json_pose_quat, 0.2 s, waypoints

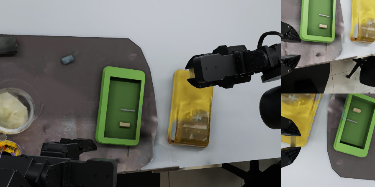R 365 -156 79, -3 23 -97, 98 18 1, 23. L 173 94 76, -2 -52 -85, -100 5 0, 26. Camera 284 191 858, 4 -27 -96, 0 -96 27
{"right": {"position": [0.365, -0.156, 0.079], "rotation": [0.086, -0.637, -0.762, -0.077], "gripper": 0.023}, "left": {"position": [0.173, 0.094, 0.076], "rotation": [0.195, 0.664, -0.698, 0.187], "gripper": 0.026}}

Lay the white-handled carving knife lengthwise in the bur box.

{"right": {"position": [0.349, -0.118, 0.078], "rotation": [0.090, -0.660, -0.741, -0.081], "gripper": 0.000}, "left": {"position": [0.156, 0.119, 0.070], "rotation": [0.196, 0.668, -0.691, 0.193]}}
